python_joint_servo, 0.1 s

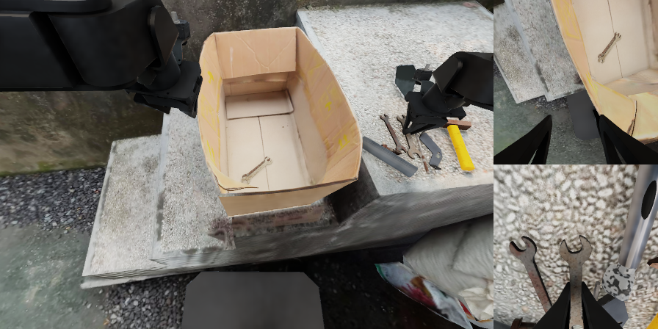R joints -65 56 85 -86 -89 -34 69, 566 -374 12, 1 0 -100, -8 -100 0, 11. L joints 84 -38 -94 122 92 73 -68, 509 149 139, 19 -2 -98, -20 -98 -1, 49. Torso joints 13. Base. Camera 218 25 437, 50 0 -86, 0 -100 0
right.servo_j([-1.141, 0.970, 1.491, -1.494, -1.551, -0.598, 1.209])
right.gripper.move(0.011)
left.servo_j([1.471, -0.662, -1.640, 2.132, 1.606, 1.271, -1.194])
left.gripper.move(0.049)
torso.move(0.013)
base.move(0.000, 0.000, 0.000)

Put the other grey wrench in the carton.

right.servo_j([-1.144, 0.971, 1.491, -1.499, -1.550, -0.604, 1.213])
right.gripper.move(0.000)
left.gripper.move(0.050)
